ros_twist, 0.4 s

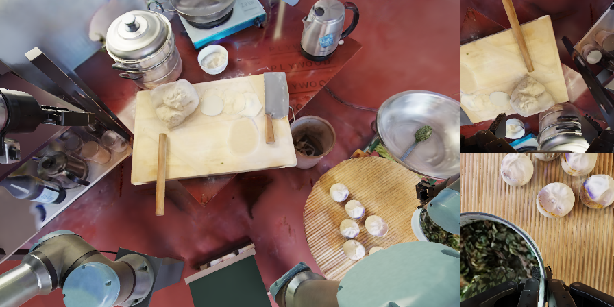R 405 -541 57, -7 -4 -100, 68 73 -7, 8. L 370 370 410, 47 1 -88, 0 100 2, 87. Camera 181 -90 852, 34 19 -92, 22 -97 -12

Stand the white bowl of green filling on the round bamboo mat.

right_twist: {linear: {x: -0.036, y: -0.016, z: -0.008}, angular: {x: 0.00, y: 0.00, z: -0.04}}
right_gripper: {position: 0.000}
left_twist: {linear: {x: 0.000, y: 0.000, z: 0.000}, angular: {x: 0.00, y: 0.00, z: 0.00}}
left_gripper: {position: 0.087}
